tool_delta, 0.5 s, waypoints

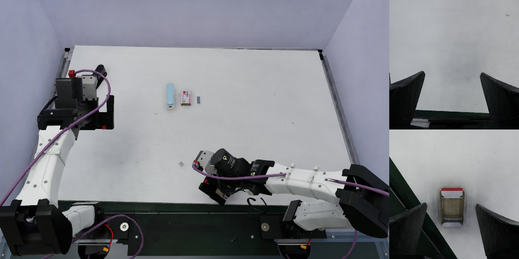R 88 917 304, -47 85 26, 49 0 87, 84. L -304 773 468, -1 77 64, 100 0 2, 94. Camera 948, 1 87 49, 100 -1 0

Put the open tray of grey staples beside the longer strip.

R486501506500493500499 L500500500500500500501
